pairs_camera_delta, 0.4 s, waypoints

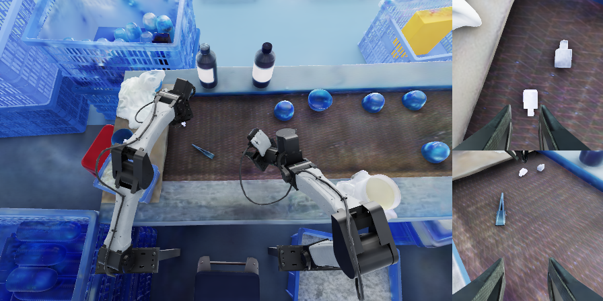R 82 -4 844, -66 -22 72, 58 -76 30, 41. L -196 -140 991, -13 4 99, 93 -34 14, 27. Camera 918, -2 -37 -93

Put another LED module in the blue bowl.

R: rotation rx=+0.1 ry=+0.0 rz=+0.0 grip=+1 | L: position x=+4 y=-6 z=+4 rotation rx=+1.6 ry=-0.6 rz=-0.3 grip=+1
